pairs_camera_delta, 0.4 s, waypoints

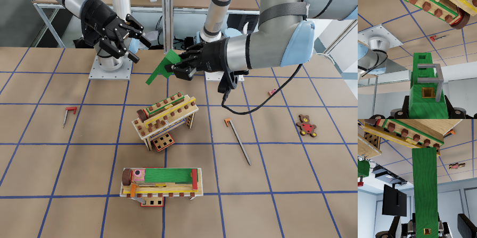R -106 -200 501, 77 56 29, 39 -79 48, 73. L -20 -163 492, -81 -7 58, -40 78 -48, 40. Camera 809, 4 -50 -87

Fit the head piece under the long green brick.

R: position x=+43 y=+32 z=+16 rotation rx=-0.4 ry=+0.0 rz=+0.0 grip=+1 | L: position x=+0 y=+1 z=-1 rotation rx=+0.2 ry=-0.1 rz=-0.3 grip=-40
